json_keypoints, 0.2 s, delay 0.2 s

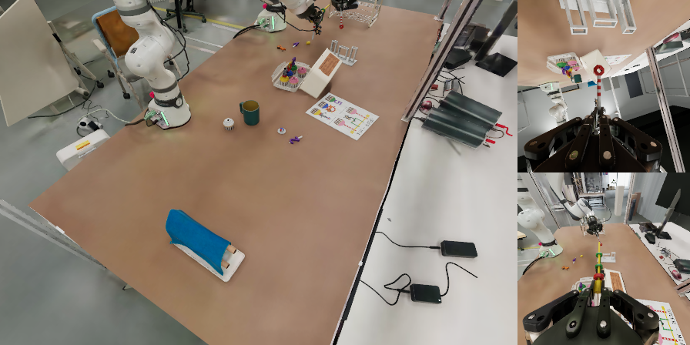R 472 -64 366, 7 77 -63, 100 -9 0, 17. L 470 350 262, 20 -97 -15, 96 16 25, 7. Camera 861 -1148 858, -32 50 -81, 86 50 -3
{"right": {"points": [464.6, -156.6, 441.8, 454.3, -62.4, 365.9, 490.7, -65.7, 365.7]}, "left": {"points": [445.2, 466.3, 280.1, 482.7, 352.4, 265.5, 456.5, 347.9, 258.8]}}

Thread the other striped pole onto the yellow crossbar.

{"right": {"points": [464.5, -156.5, 441.9, 462.4, -63.1, 365.9, 482.5, -64.9, 365.8]}, "left": {"points": [458.5, 444.7, 285.4, 477.7, 326.0, 278.8, 461.3, 325.7, 267.3]}}
